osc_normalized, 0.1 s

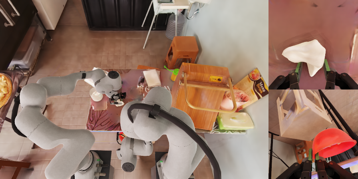R 177 -7 -45, 63 -4 -77, 36 90 25, 5. L 475 116 13, 0 -1 -100, -8 100 -1, 49. Camera -106 -15 1124, 52 0 -85, 2 -100 1

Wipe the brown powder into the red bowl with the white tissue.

[0.000, 0.000, 0.000, 0.000, 0.000, 0.000, 1.00, 0.001, -0.003, 0.004, 0.000, 0.000, 0.000, 0.81]
